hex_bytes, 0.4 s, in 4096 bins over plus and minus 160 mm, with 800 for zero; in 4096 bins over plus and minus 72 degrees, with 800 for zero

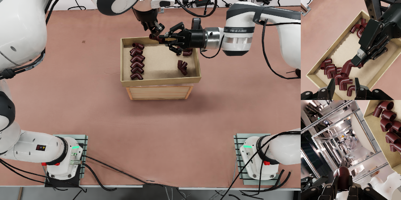R 34 637 481, -100 0 0, 1 86 -51, 22. L -13 575 474, 8 98 16, 70 6 -72, 40. Camera 1047, -2 95 32, 100 2 0

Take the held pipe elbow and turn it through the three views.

7FE7FC7FE8027FD410FF08008008008008008008BC
